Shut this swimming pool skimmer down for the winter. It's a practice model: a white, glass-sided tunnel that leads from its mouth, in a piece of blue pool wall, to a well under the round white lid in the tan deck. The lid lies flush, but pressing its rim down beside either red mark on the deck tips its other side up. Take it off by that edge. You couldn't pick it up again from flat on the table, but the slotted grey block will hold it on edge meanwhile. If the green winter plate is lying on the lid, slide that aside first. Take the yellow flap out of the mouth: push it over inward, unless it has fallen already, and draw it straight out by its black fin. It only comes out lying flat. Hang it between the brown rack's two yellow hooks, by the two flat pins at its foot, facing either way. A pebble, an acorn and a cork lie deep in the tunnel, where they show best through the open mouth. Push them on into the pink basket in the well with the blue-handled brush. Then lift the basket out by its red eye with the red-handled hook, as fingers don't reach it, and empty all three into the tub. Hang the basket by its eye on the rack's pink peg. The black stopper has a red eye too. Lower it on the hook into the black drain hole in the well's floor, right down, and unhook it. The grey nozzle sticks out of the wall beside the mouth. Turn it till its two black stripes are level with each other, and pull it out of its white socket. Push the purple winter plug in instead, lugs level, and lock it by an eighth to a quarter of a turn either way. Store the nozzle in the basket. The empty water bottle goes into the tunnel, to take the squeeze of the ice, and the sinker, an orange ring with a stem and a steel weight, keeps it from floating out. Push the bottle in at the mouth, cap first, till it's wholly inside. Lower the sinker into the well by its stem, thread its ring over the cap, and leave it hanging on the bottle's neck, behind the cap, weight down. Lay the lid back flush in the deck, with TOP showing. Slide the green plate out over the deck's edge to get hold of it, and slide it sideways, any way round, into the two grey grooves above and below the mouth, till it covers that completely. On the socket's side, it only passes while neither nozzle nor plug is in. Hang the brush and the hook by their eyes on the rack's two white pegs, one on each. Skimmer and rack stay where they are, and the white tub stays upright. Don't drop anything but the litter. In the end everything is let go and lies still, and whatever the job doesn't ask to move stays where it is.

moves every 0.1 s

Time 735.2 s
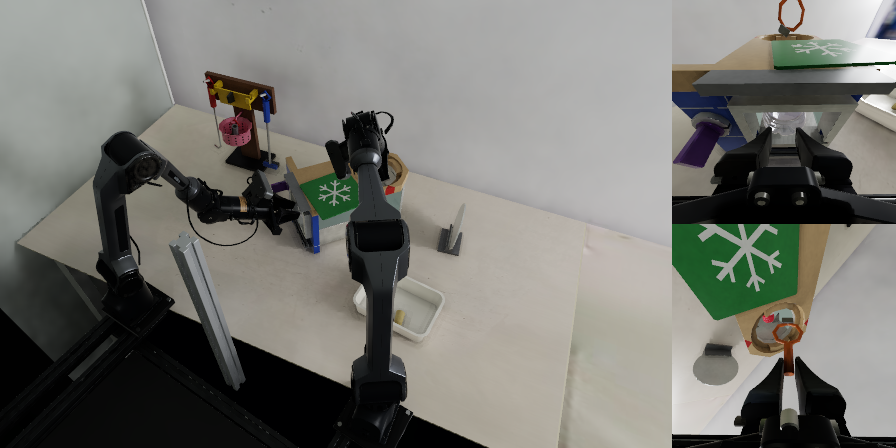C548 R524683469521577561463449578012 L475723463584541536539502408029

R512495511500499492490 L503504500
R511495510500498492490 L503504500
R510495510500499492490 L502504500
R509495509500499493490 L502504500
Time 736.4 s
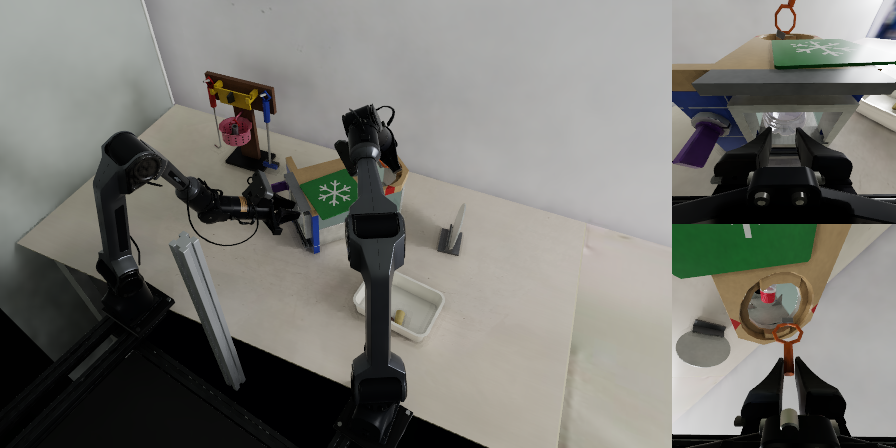C548 R531684476532575558454458578012 L475723463583542536539502408029

R500492501 L502504499
R500493501 L502503499
R500493500
R500493500
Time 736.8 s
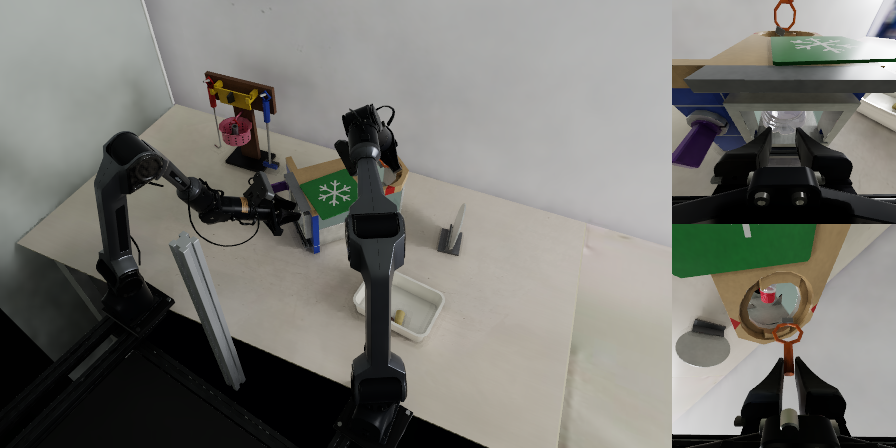C548 R531684476532575559454458578012 L476724463583542536539501408029

R500493501
R500493501
R500493500
R500493500
R500493501
R500493501
R500493500
R500493500
R500493501
R500493501
R500493500
R500493500
R500493501
R500493501
R500493500
R500493500
R500493501
R500493501
R500493500
R500493500
R502505503498500502490
R505518505495500504490
R507528505493500505490
R506532505492500506490
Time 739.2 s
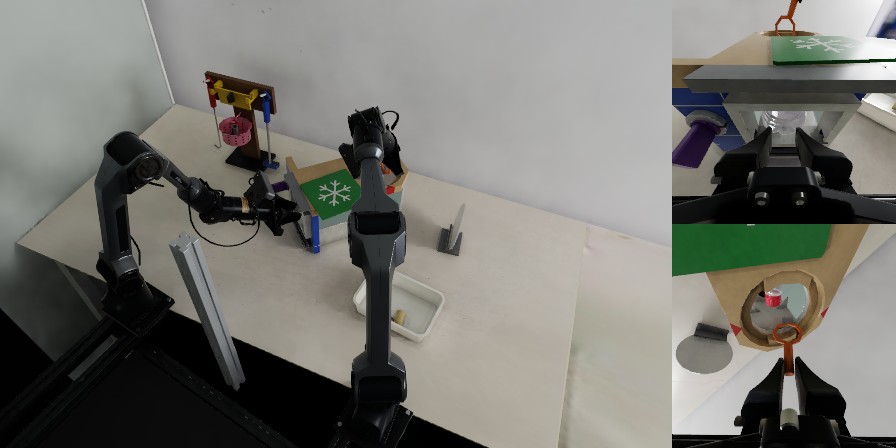C548 R533692477531579553456462581012 L476724463583543536539501408029

R504529505493500506490
R502524504494500505490
R499512503497500503490
R497509502498500502490
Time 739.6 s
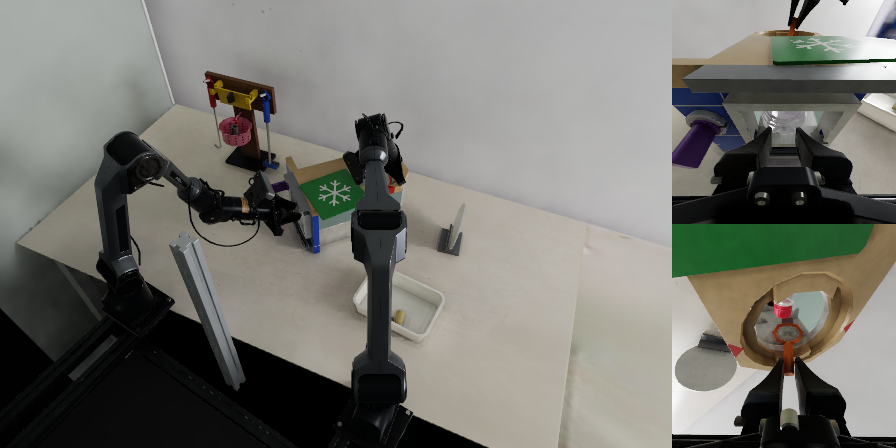C548 R535701478528584546458468585012 L476724463583543536539501408029

R496507502
R496504502
R496505502500499502490
R496506503
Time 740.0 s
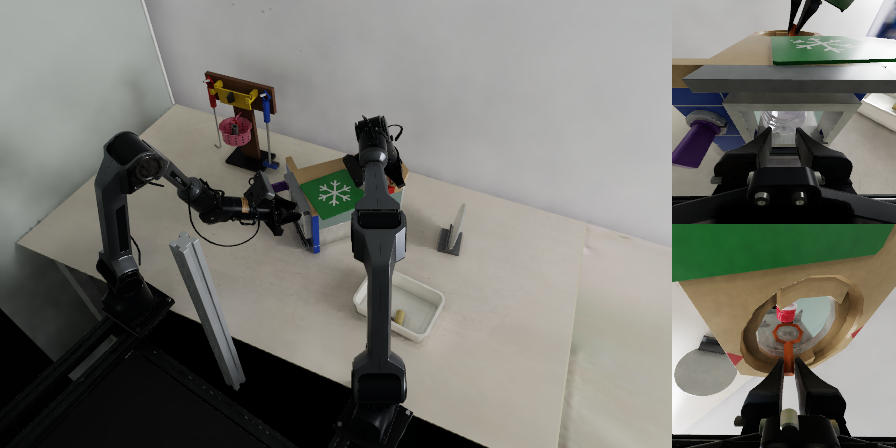C548 R535704479528585544458469586012 L476724463583543536539501408029

R496507503500499502490
R496506503
R495505503
R494504502501499501490
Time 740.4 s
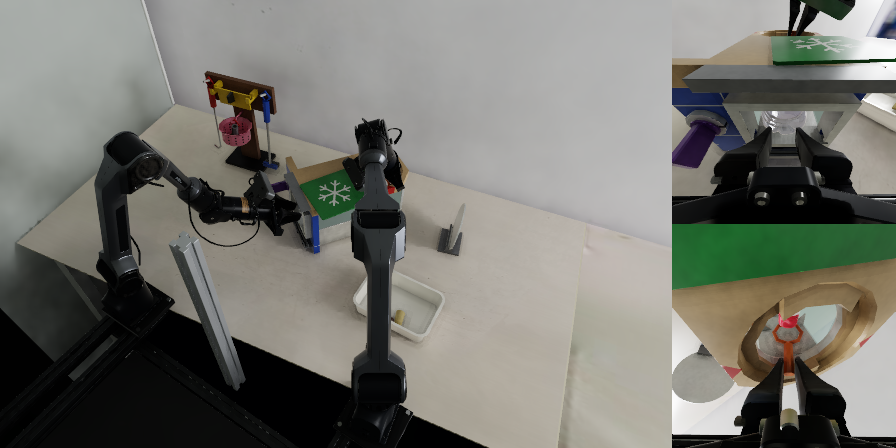C548 R535707479528586543458471586012 L476724463583543536539501408029

R493504502
R493502502
R493499502
R494497502
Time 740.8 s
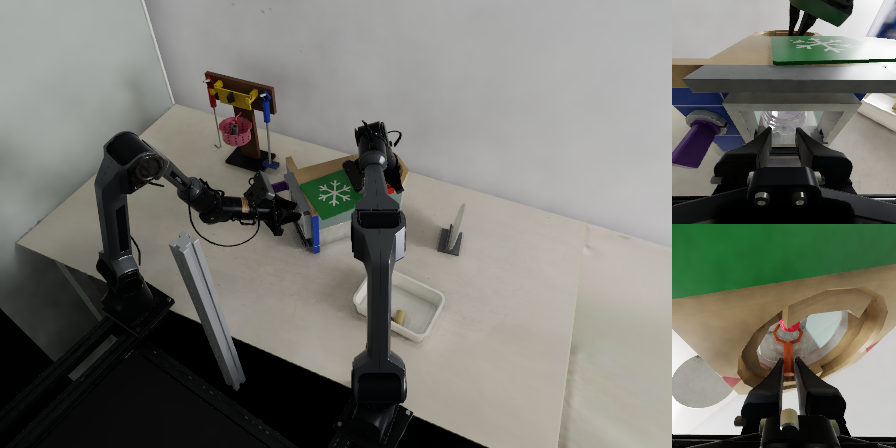C548 R534709479528586542459471586012 L476724463583543536539501408029

R495496502
R495496502
R495495502
R495495502
R495495502
R494495502
R494495502
R495495502
R495495502
R495495502
R495495502
R495494503
R494494503
R495494502
R496494502
R496494502
R496494502
R496494502
R497495502
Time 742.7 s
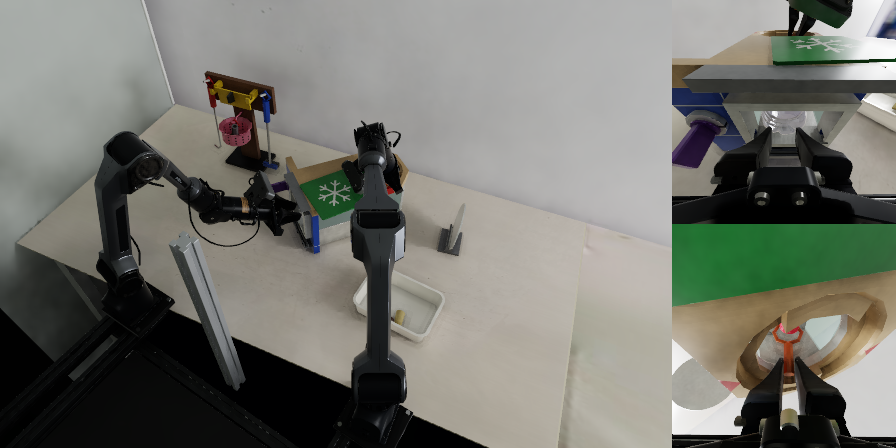C548 R534710479527586543458471586012 L476724463583543536539501408029

R498495501
R499496500
R499496500
R499496500
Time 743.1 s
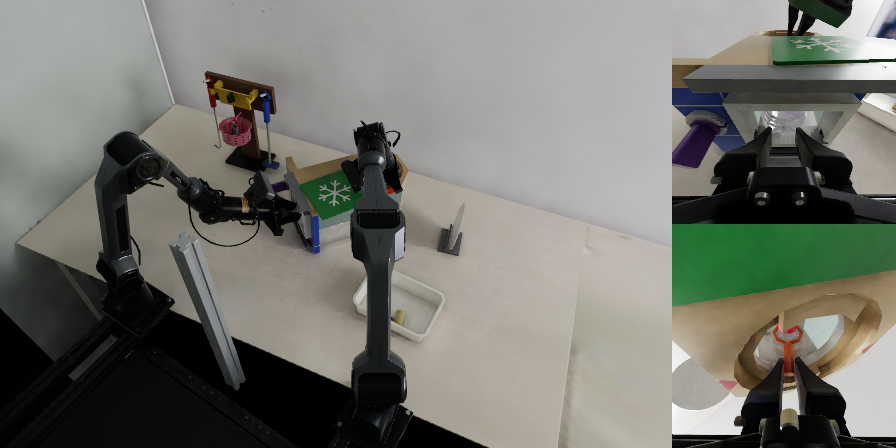C548 R534709479527586544458470586012 L476724463583543536539501408029

R499497500
R499497500
R499497500
R499497500
R499497500
R499497500
R499497500
R500497500
R500497500
R500500499
R500504498499500500490
R499504498
R500503498
R500503499
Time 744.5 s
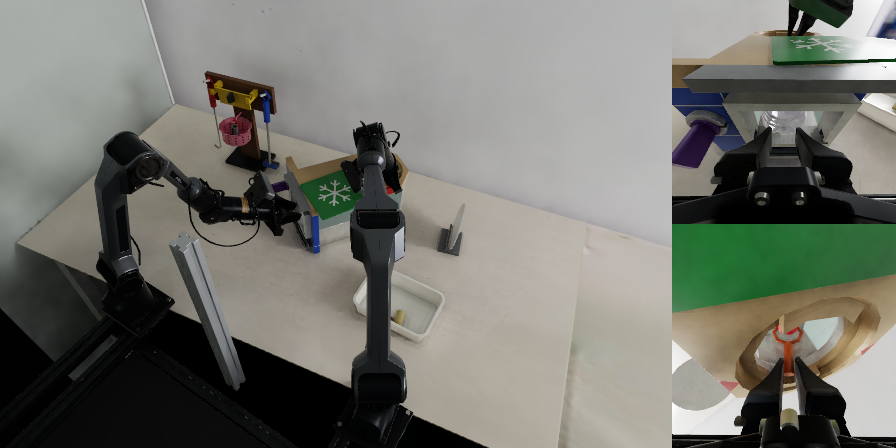C548 R533709479527586543458470586012 L476724463583543536539501408029

R500502499
R496502497499500501490
R492502496
R489502494498500502490
R487501494498500503490
R488502493498501503490
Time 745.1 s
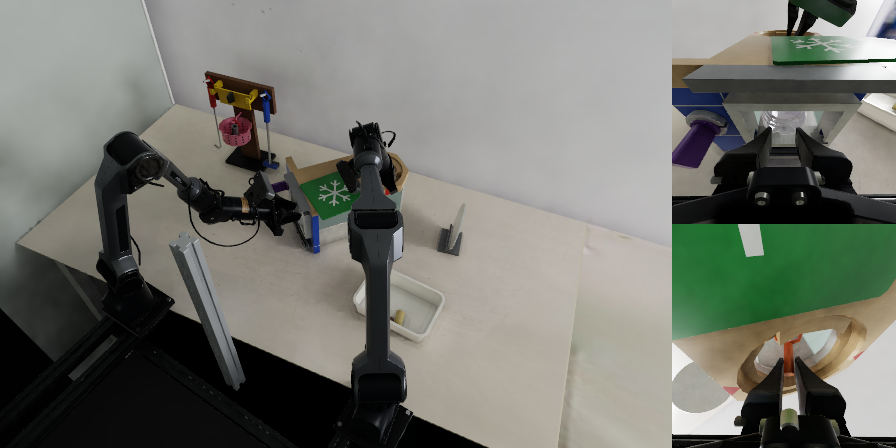C548 R530709478525586543458469586012 L476724463583543536539501408029

R488502492497501503490
R488503492497501503490
R489503493497500503490
R491502494498500503490
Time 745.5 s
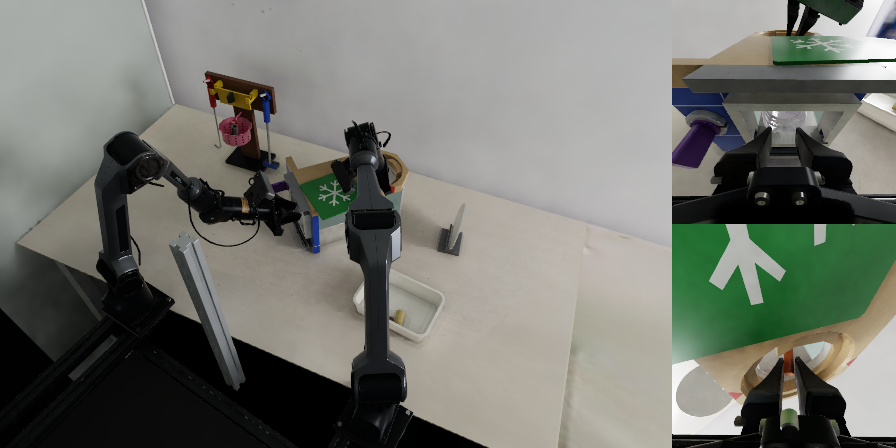C548 R526709477523587542459469586012 L476724463583543536539501408029

R492503493498501502490
R492503493497501502490
R492503494497501502490
R495502495
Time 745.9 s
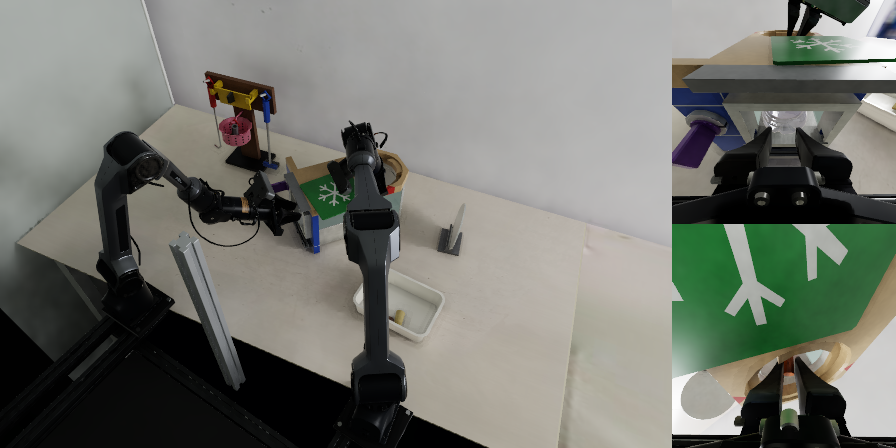C548 R524709476522588541460470587013 L476724463583543536539501408029

R497502496
R499501498
R499501498
R499501498
R500501498
R499501498
R499501498
R499501498
R499501498
R499501498
hold
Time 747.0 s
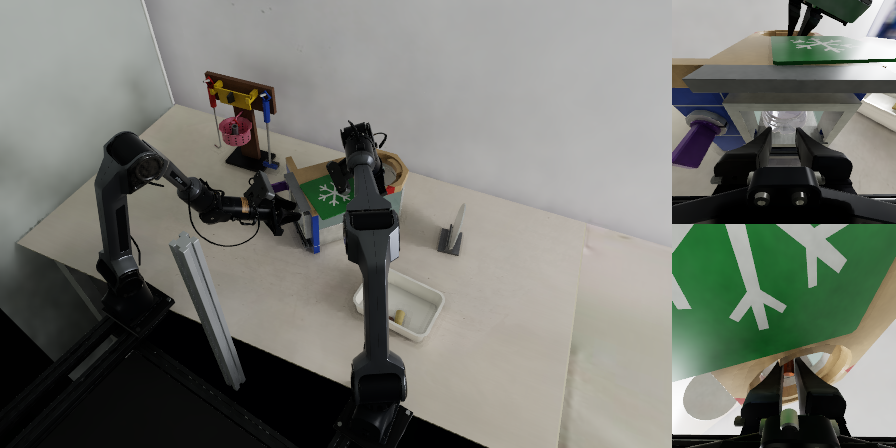C548 R524709475522589540460471587013 L476724463583543536539501408029

hold
hold
hold
hold
R500500500500500500514 L487494496
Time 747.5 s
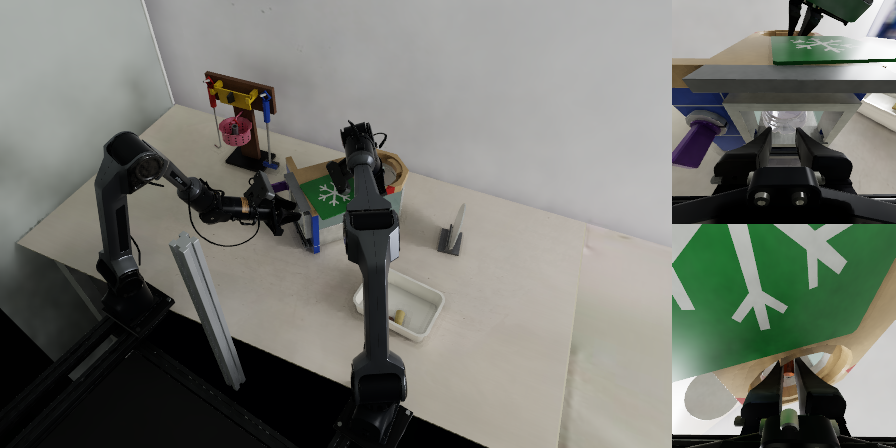C548 R523709475522589540461471587014 L475724463583543536539501408029

R500500500500500500510 L474489491
R506491499505500500506 L465485486
R512482499510500499500 L462483484
R513471499517500499500 L465481482505505501500
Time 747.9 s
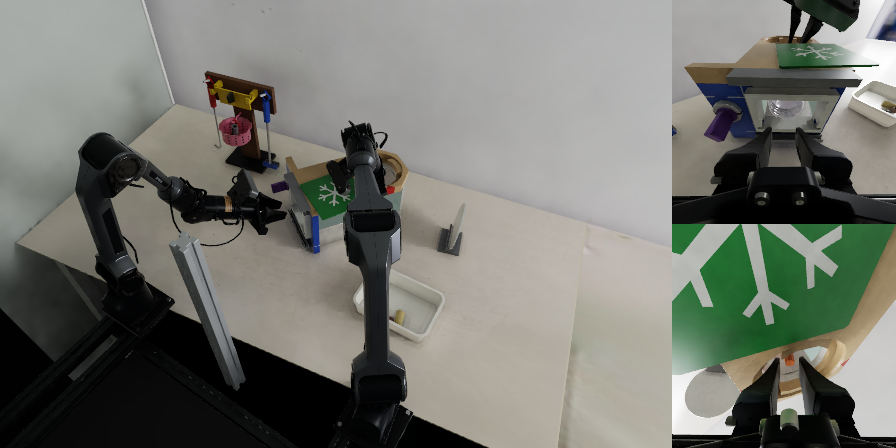C548 R524706474521587545460465585022 L465719460583542536540501408029

R515464500522500498500 L467481479511508502500
R519464498523504500500 L474484479516512503500
R520467496521507502500 L481487480518514504500
R522477493516512507508 L487488483520515504500
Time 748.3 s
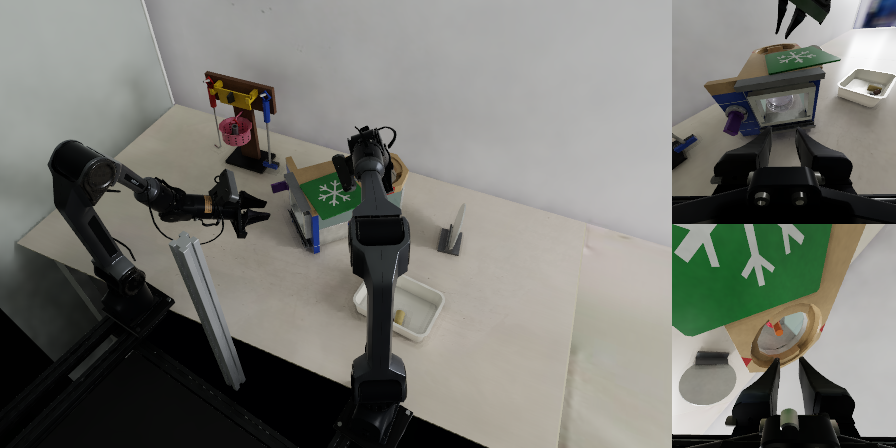C548 R528695473522575563466446577024 L457714454586540533529516406029

R524486491512515511508 L490490483520515504500
R524493489509517513508 L493491483521515503500
R524497488507518514500 L494492484521514503500
R522500488506519516506 L495493484521514503500
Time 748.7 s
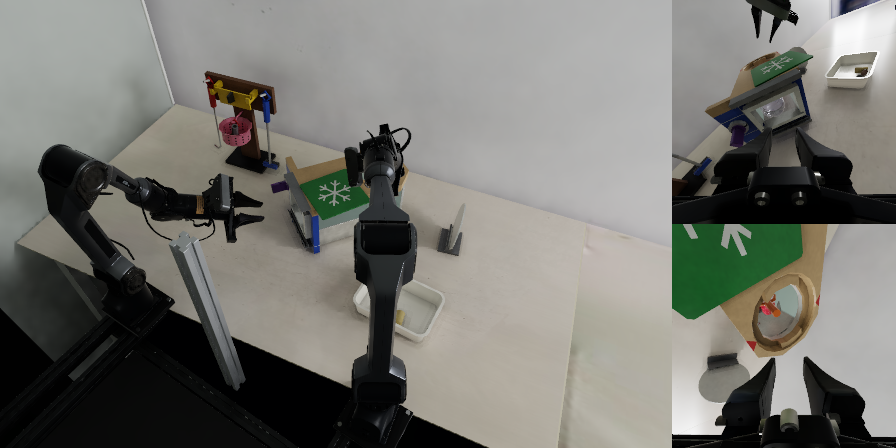C548 R535692469525572565489435575034 L456711450589537528513538409029

R521502488506519516500 L495494485520514504500
R521503487505519516506 L495495485520514504500
R521504487505519516500 L496495485520515503500
R521505487504519516505 L496496485520515503500
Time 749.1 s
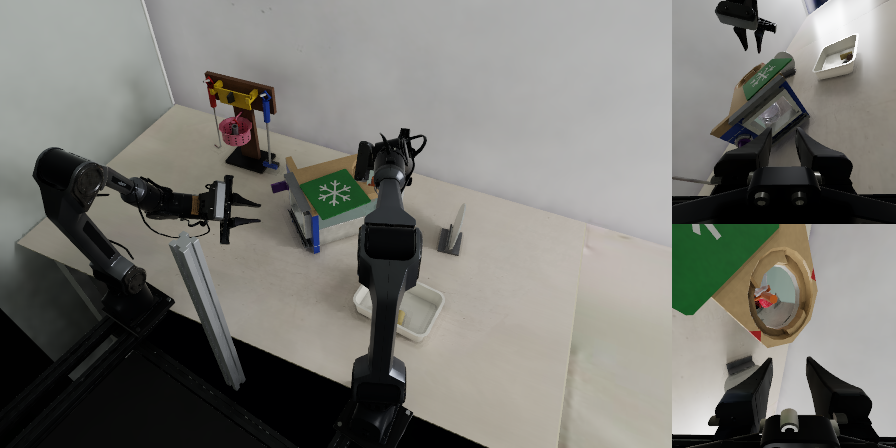C548 R541692465526573563517432572042 L455709447591535522497558418029

R521505487504519516500 L496496485520515503500
R520506486504519516506 L496496485520514503500
R520507485503520516505 L497496485520514503500
R520508485503520516506 L497496486521514503500
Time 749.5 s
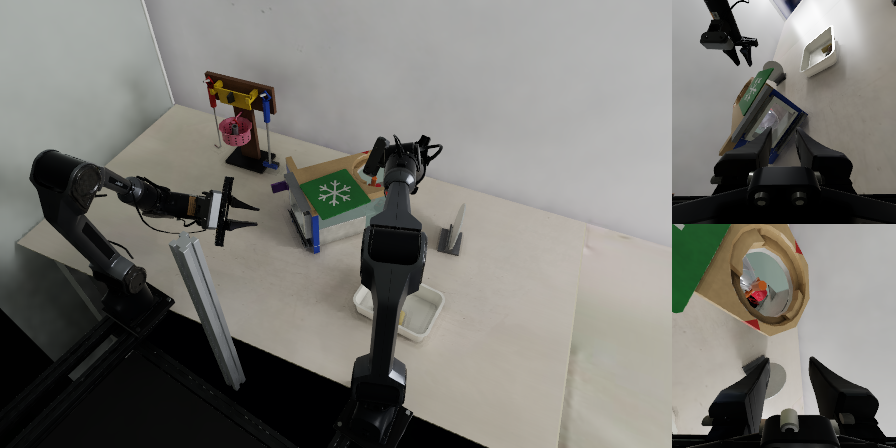C548 R546693461526575560544435562049 L454708443592535515483574434029

R520508485503520517500 L496497487521514502500
R520509484503520517505 L496497487521515502500
R519509484502520516500 L497496487520515502500
R519509484502520516505 L497496487520515502500
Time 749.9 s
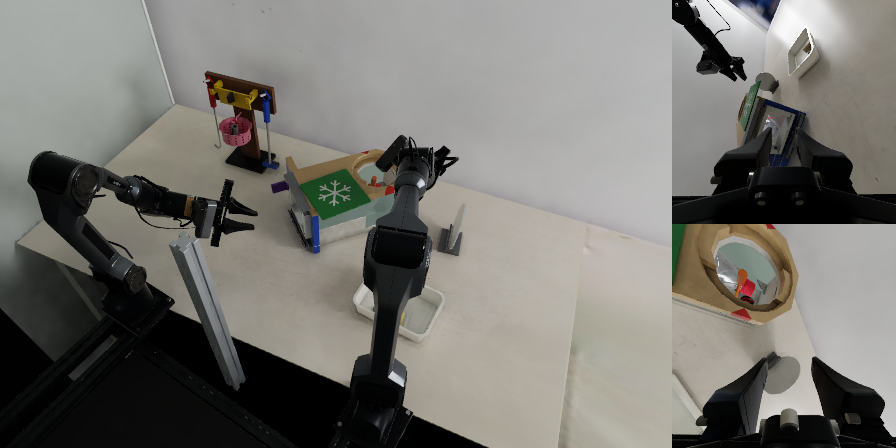C548 R552695457526578557567443548056 L453708440593535508472585455029

R518509483502520516500 L497496488521514502500
R518509483503520516500 L496496489521514502500
R518509483503520516500 L496497489521514502500
R518510483502520515500 L497497492514510501500
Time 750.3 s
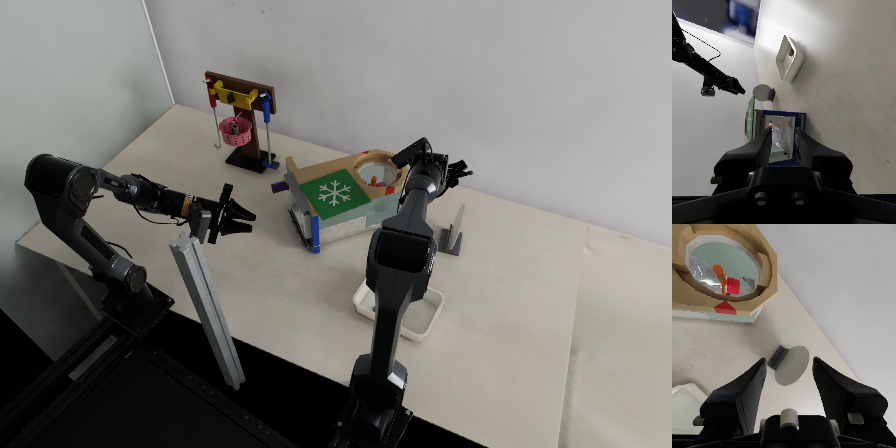C548 R557697453524581554585456529058 L452708436593537502464591479029

R518510484502520515500 L498497495508506500500
R517510483502520516500 L499497497503503500500
R517509483503520516500 L499497498
R517509483503520516500 L499498499
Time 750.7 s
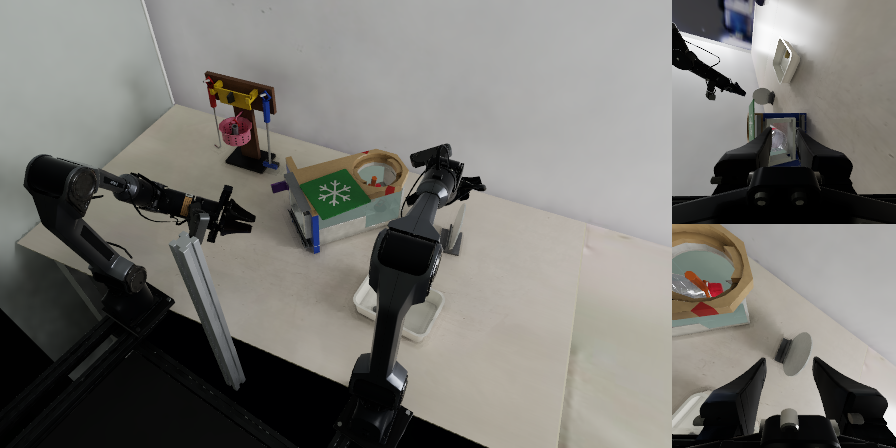C548 R562698448522583551595471507058 L452708436593538500463592484029

R517509483502520515500 L499498498
R512507488501514510500 L499498498
R510507488501512509500 L499498498
R510508489501512509500 L499498498
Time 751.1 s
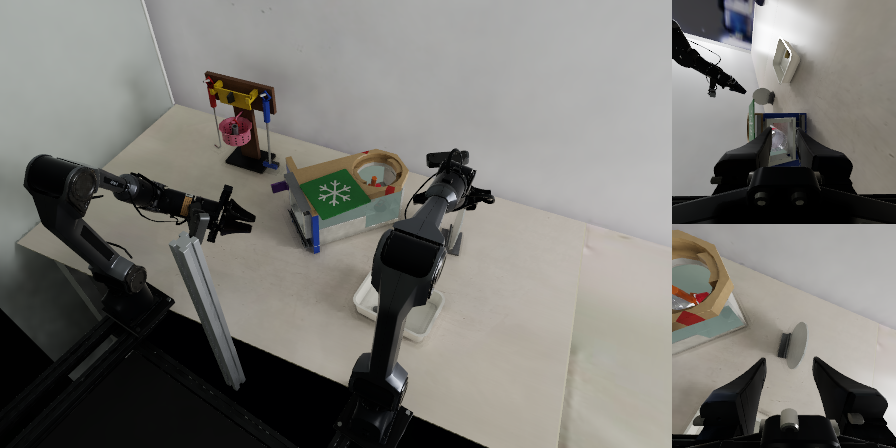C548 R566700445520585549598483490058 L452707436593538500463592484030

R510508488501512509500 L499498498
R508506491501509507500 L499498499
R507506492501508506500
R507506492500508506500
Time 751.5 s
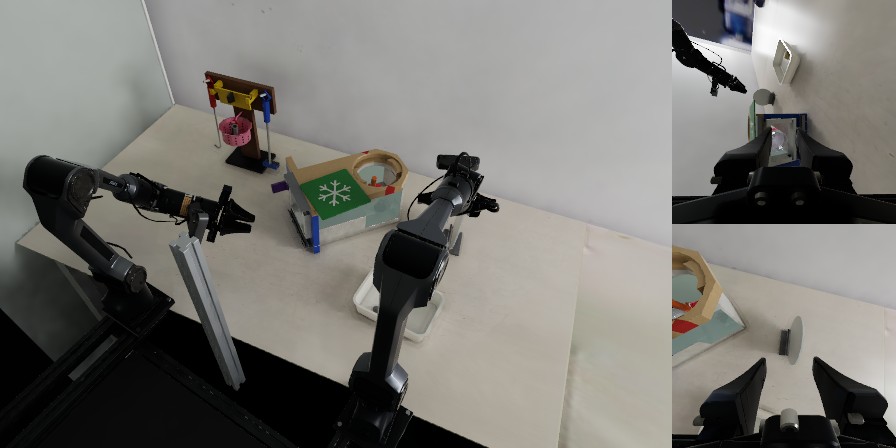C548 R568701443518586548597491480058 L452707436593537500463592485030

R508506491500508506500
R508506490500509507500
R508506491501508506500
R506506493500506504500
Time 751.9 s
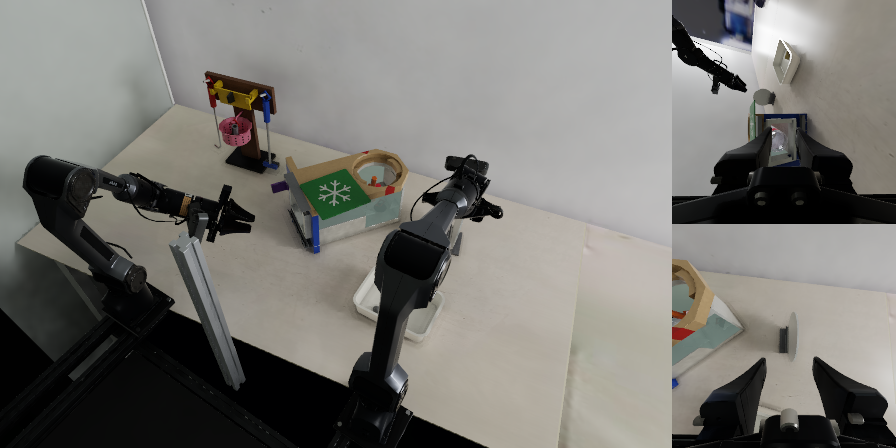C548 R570701441517586548596497471058 L452707436593537500463592485030

R504505495500503502500
R503504496
R503504497
R503503497
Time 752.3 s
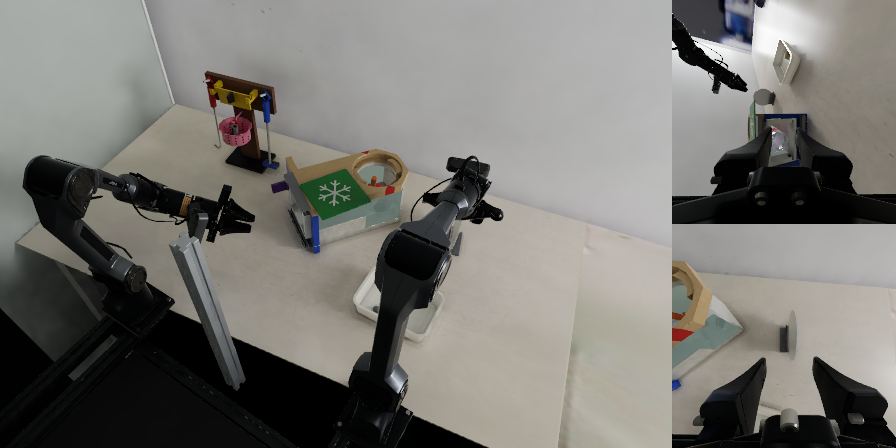C548 R570702441516587547595499470058 L452707436593537500463592485030

R503503497
R503503497
R503503497
R503503497
R504502497
R503501498
R503501499
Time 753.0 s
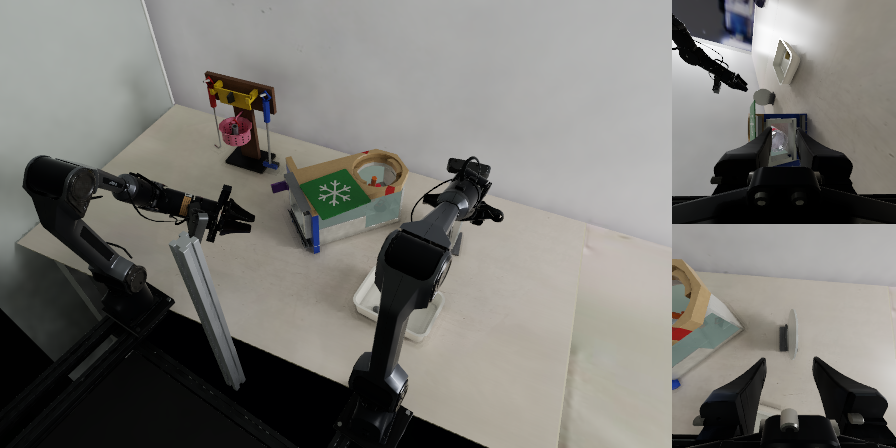C548 R570702440516587547595499469058 L452707436593537500463592485030

R503501499
R503501499
R503501499
R503501499
R503501499
R502501499
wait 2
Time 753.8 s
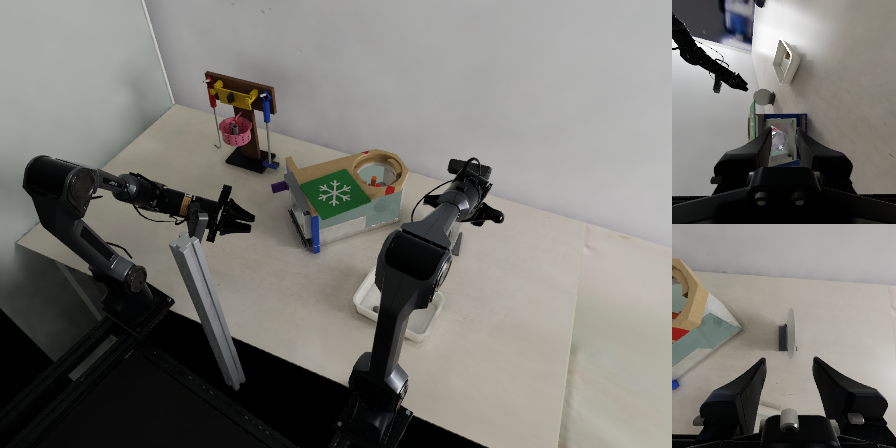C548 R570703440516587547595499469058 L452707436593537500463592485030

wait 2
R503504504500492499500
R504508508499484499500
R505512511499479499500
R504516512498477500500
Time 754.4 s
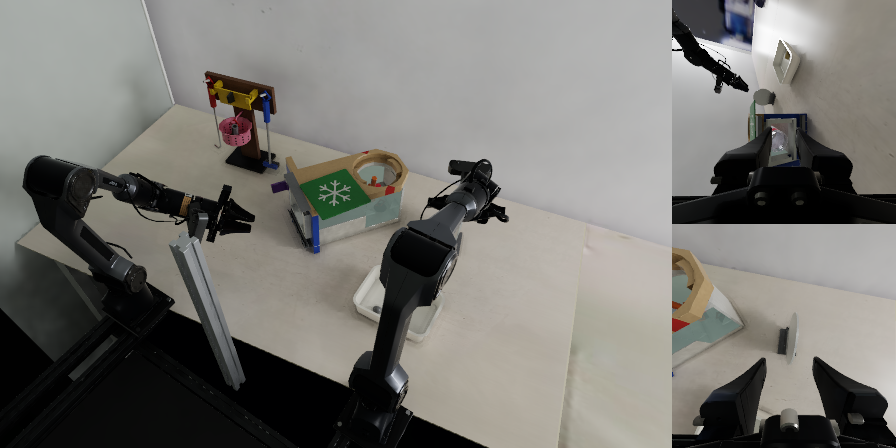C548 R572704442510586550599498484058 L452707436593537500463592485030

R503517511498476500500
R503516511498475500500
R500518512499483500500
R497520513499490501500
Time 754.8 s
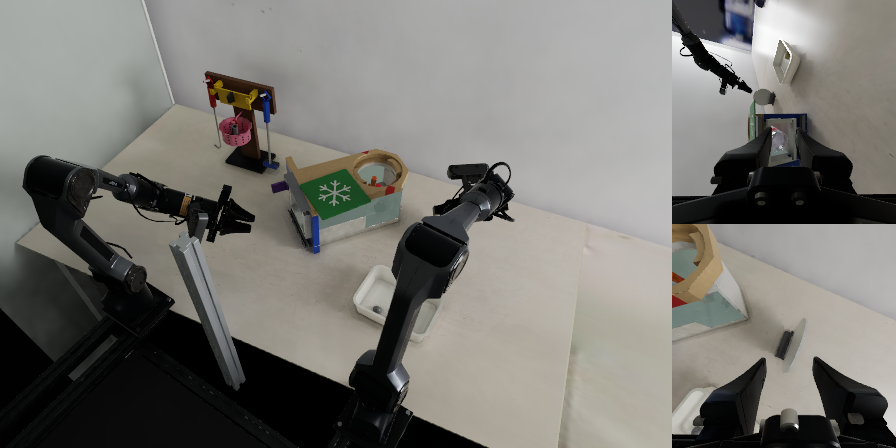C548 R574709446499586550600497507058 L452707436593537500463592485030

R496515509499496501500
R496513510
R497512511
R496514511
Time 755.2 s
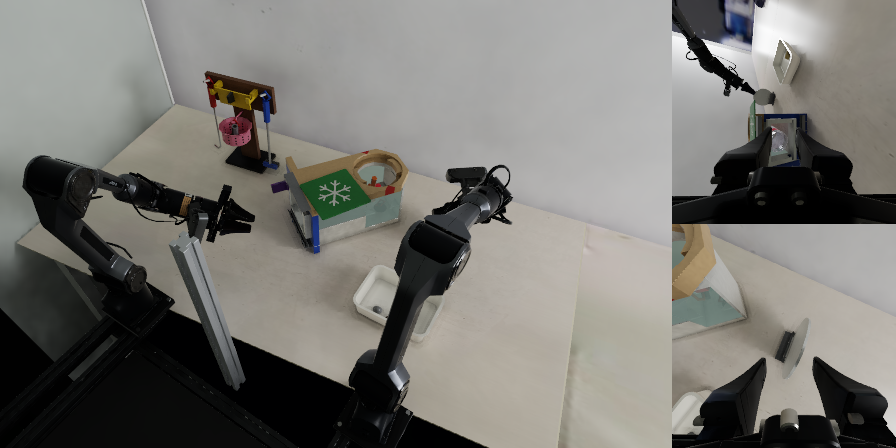C548 R574713447498587550600498508058 L452707436593537500463592485030

R497511509
R497509508
R497509507
R497510508
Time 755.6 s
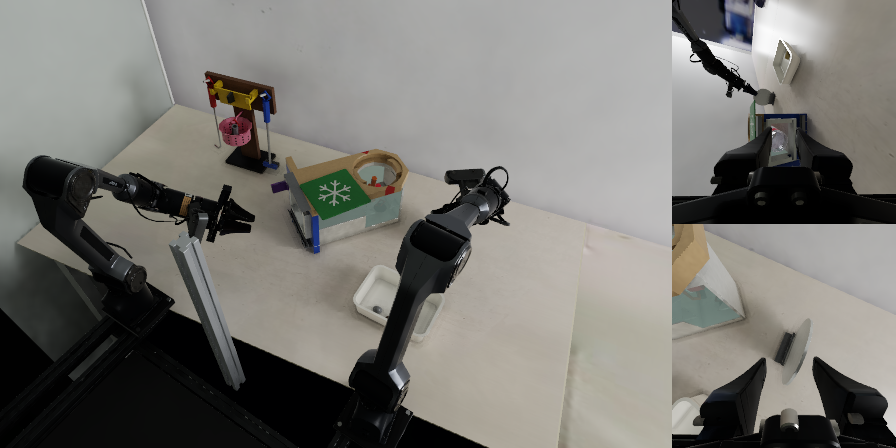C548 R574716449498587550600498508058 L452707436593537500463592485030

R497510509
R496510509
R496508507
R496505506
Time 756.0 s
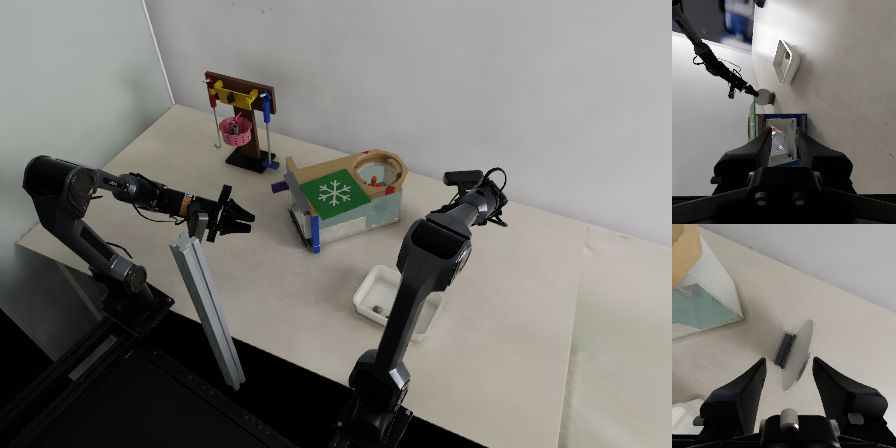C548 R573718450498587550600498508058 L452707436593537500463592485030

R497504505500499501460
R497503504500499501460
R497503504500498501460
R496503504500498500477
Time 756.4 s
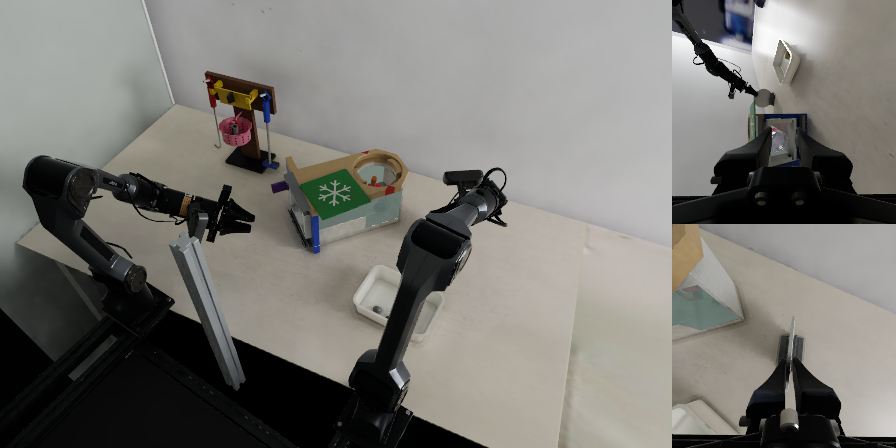C548 R573718450498586550600498508005 L452707436593537500463592485030

R496503504500498500494
R496504502
R496504502
R497504502
R497504502
R496504502
R496504502
R497504502
R496504502
R496504502
R496504502
R496504502
R496504502
R497504502
R498503501
R499503501
R499503501
R498503501
R499503501
R499503501
R499503501
R498503501
R499503501
R499503501
R499502500499504501498
R500502500499509501498
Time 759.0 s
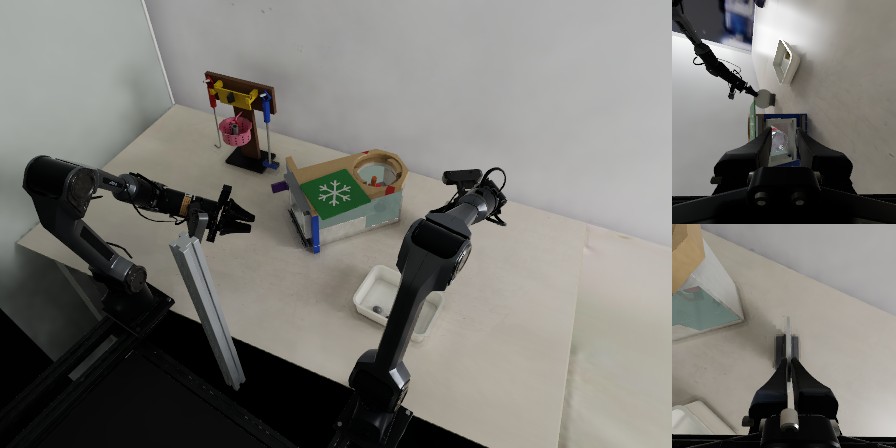C548 R573718451498586551600498507004 L452707436593537500463592485030

R500501500499513501498
R501501498499514501498
R502501497499515500498
R502500496499515500498
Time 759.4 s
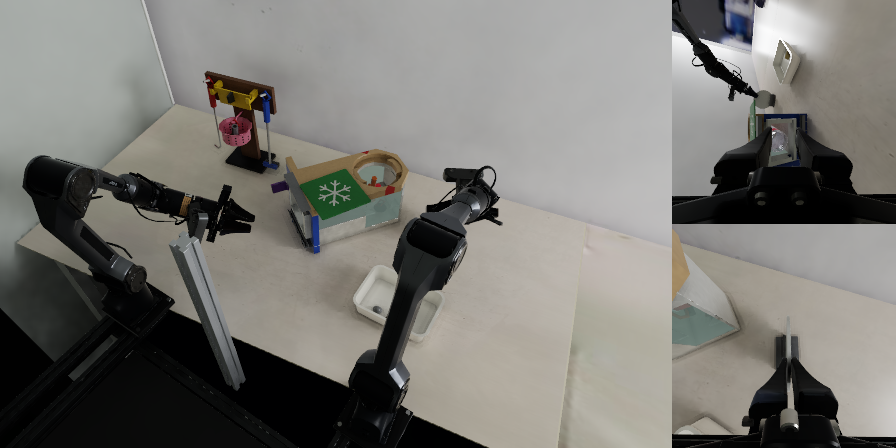C548 R573718452505586551600499491004 L452707436593537500463592485030

R502499496499515500498
R503499495499514500498
R503499495499514500498
R503499495499515500498
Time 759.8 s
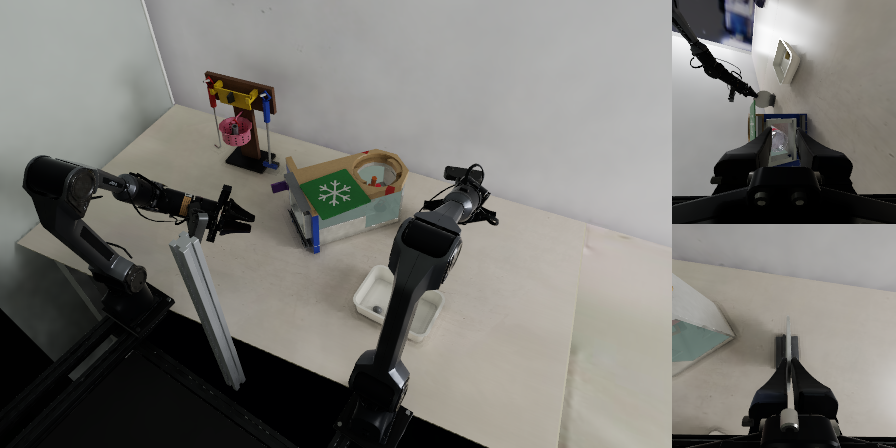C548 R573718452513586549597499476004 L452707436593537500463592485030

R503499496499510500498
R502499496499506499498
R502499496
R502499496
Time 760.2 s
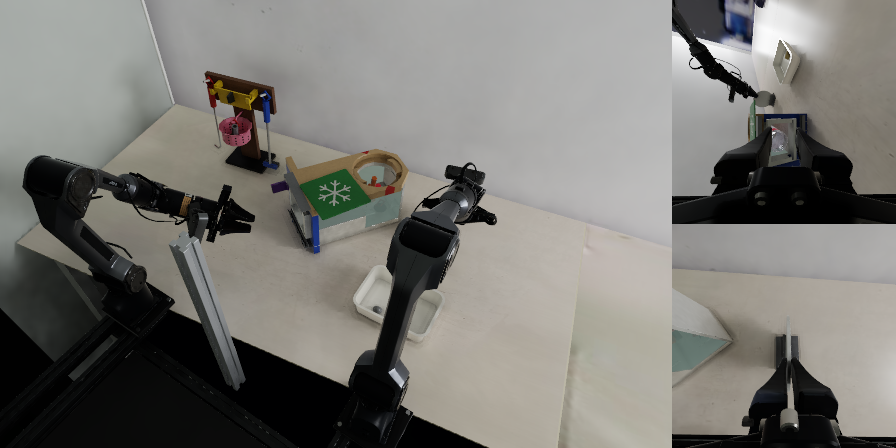C548 R573718452516586548595499469004 L452707436593537500463592485030

R502499496
R502499496
R502499496
R502499496
R502499496
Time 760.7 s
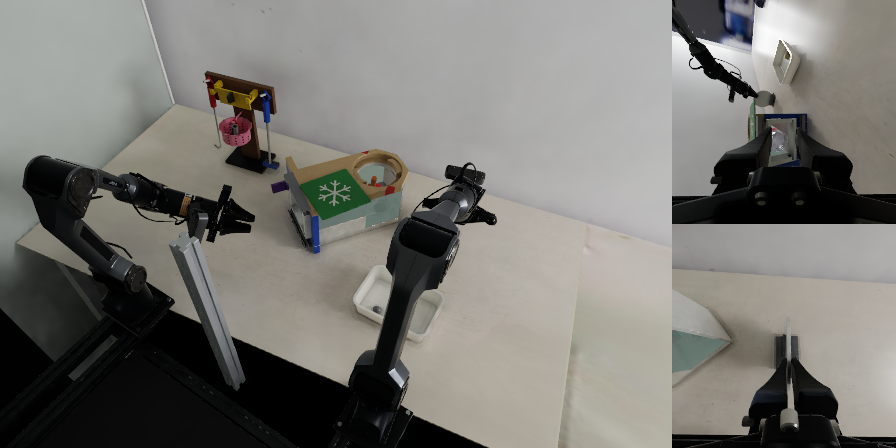C548 R573718452516586547595499469004 L452707436593537500463592485030

R502499497
R501499497
R501499498
hold
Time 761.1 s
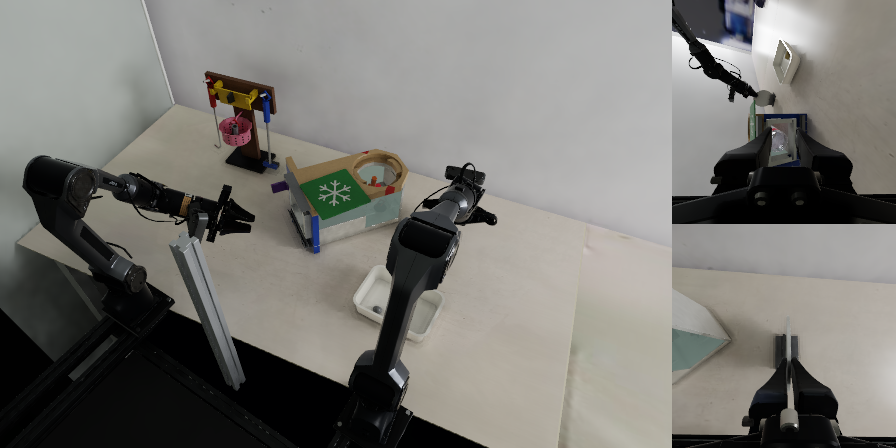C548 R573718451517587547595498469004 L452707436593537500463592485030

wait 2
R500492499
R500484498
R500478499
R501473501
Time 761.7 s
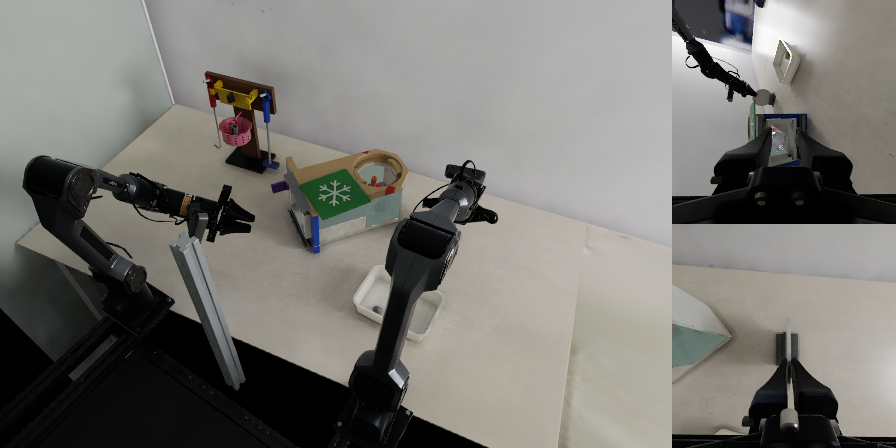C548 R573715450516588545595498469004 L452707436593537500463592485030

R502463502
R502456502
R496451506504496494498
R489449510506492488498
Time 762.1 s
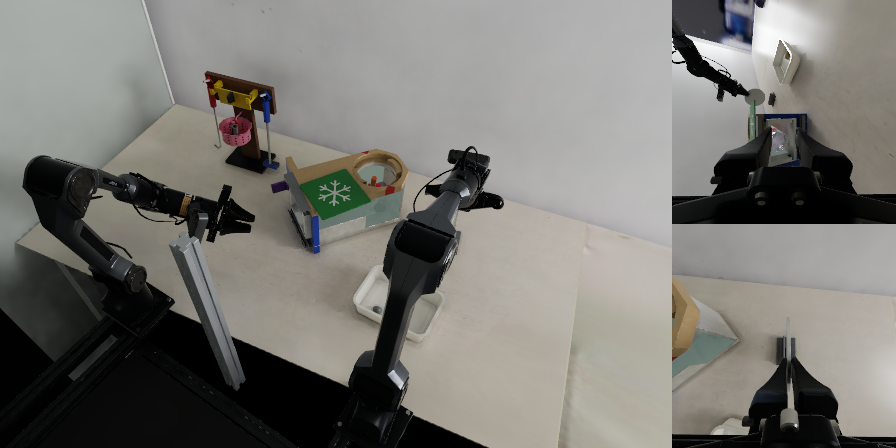C548 R573703451518586547596495471004 L452707436593537500463592485030

R483460514507489484498
R478470518508486482498
R479479519509486480498
R480484518509485480498
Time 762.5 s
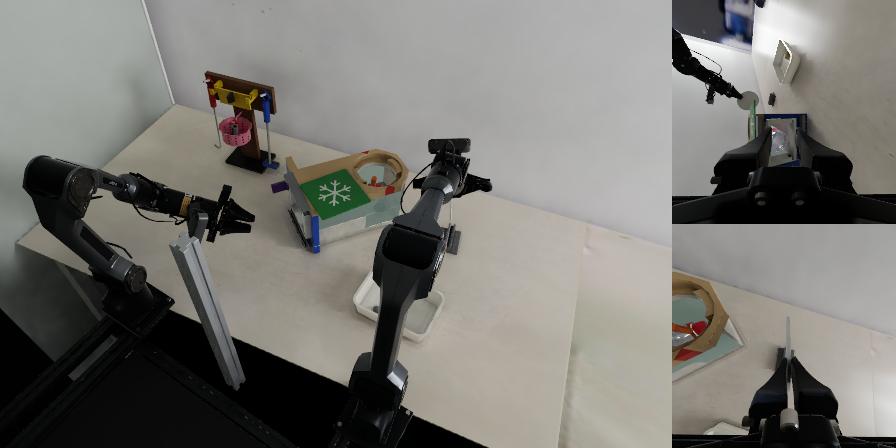C548 R566696455527579556596479484004 L452707436593537500463592485030

R481486518509485480498
R480486518510485480498
R480486517510484480498
R480486517511484481498
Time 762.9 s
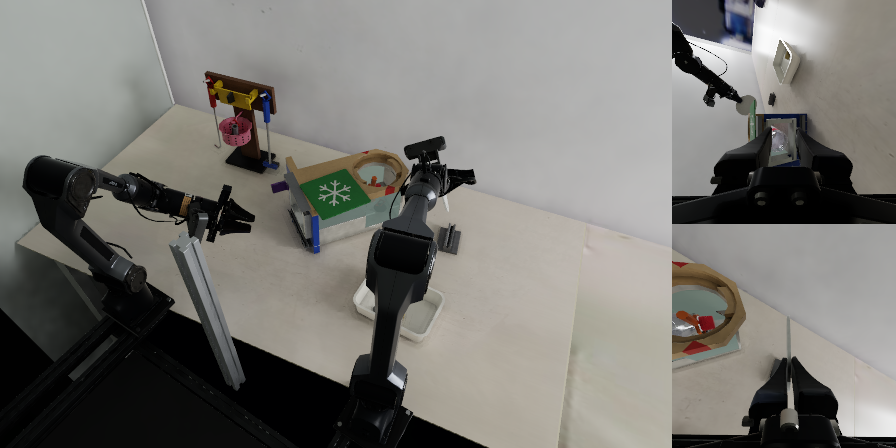C548 R560695458532568566591459498004 L452707436593537500463592485030

R480486516511483482498
R480486516511483482498
R480486515510482482498
R479485514510482483498
